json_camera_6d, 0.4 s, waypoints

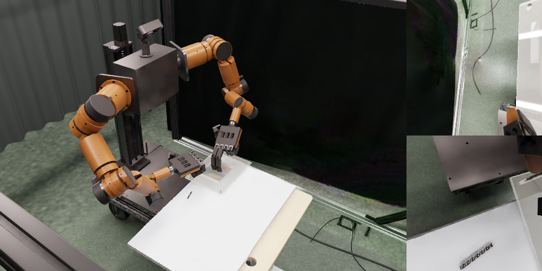R -69 198 2025, 2 62 78, -100 -3 5, 19, tips -94 -81 142, -84 -98 142, -59 -112 139, -37 -90 42, -19 -109 34. L 130 106 2182, 16 53 83, 25 80 -55, 151, tips -95 46 167, -184 204 102, -160 228 98, -37 91 43, -18 109 35. Camera 1351, 0 -83 -56
{"right": {"position": [-0.069, 0.198, 2.025], "rotation": [-0.059, 0.781, -0.622, -0.998, -0.035, 0.050], "gripper": 0.019, "thumb": [-0.094, -0.081, 0.142], "index": [-0.084, -0.098, 0.142], "middle": [-0.059, -0.112, 0.139], "ring": [-0.037, -0.090, 0.042], "little": [-0.019, -0.109, 0.034]}, "left": {"position": [0.130, 0.106, 2.182], "rotation": [0.954, -0.299, 0.007, 0.253, 0.795, -0.551], "gripper": 0.151, "thumb": [-0.095, 0.046, 0.167], "index": [-0.184, 0.204, 0.102], "middle": [-0.160, 0.228, 0.098], "ring": [-0.037, 0.091, 0.043], "little": [-0.018, 0.109, 0.035]}}

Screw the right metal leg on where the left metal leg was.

{"right": {"position": [-0.069, 0.199, 2.026], "rotation": [-0.056, 0.780, -0.623, -0.998, -0.033, 0.049], "gripper": 0.011, "thumb": [-0.094, -0.082, 0.140], "index": [-0.084, -0.096, 0.139], "middle": [-0.055, -0.104, 0.134], "ring": [-0.038, -0.091, 0.042], "little": [-0.019, -0.110, 0.034]}, "left": {"position": [0.130, 0.106, 2.182], "rotation": [0.954, -0.300, 0.006, 0.254, 0.795, -0.551], "gripper": 0.151, "thumb": [-0.094, 0.046, 0.167], "index": [-0.184, 0.204, 0.101], "middle": [-0.160, 0.228, 0.100], "ring": [-0.037, 0.091, 0.042], "little": [-0.019, 0.109, 0.034]}}
